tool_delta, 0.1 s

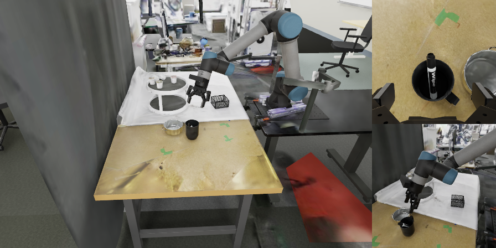R 52 652 1177, -28 88 -38, -80 0 60, 85. Camera 870, 0 56 83, 100 0 0

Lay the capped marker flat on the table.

R513501517505503492500
